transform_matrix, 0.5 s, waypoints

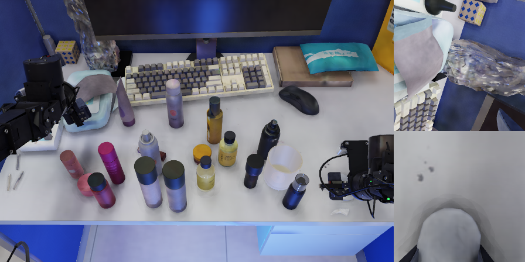R 375 -334 13, 44 2 -90, 4 -100 0, 49. L 553 333 161, 85 18 -49, 42 31 85, 87. Camera 5 -2 710, 60 3 -80, 4 -100 -1
right matrix: 0.899 0.042 0.435 0.375 0.037 -0.999 0.021 -0.334 0.436 -0.003 -0.900 0.013; gripper: 0.049
left matrix: -0.310 0.417 0.854 0.553 0.931 0.314 0.185 0.333 -0.191 0.853 -0.486 0.161; gripper: 0.087

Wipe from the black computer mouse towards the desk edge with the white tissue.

right matrix: 0.911 0.041 0.411 0.366 0.037 -0.999 0.018 -0.334 0.411 -0.002 -0.912 0.024; gripper: 0.072
left gripper: 0.088
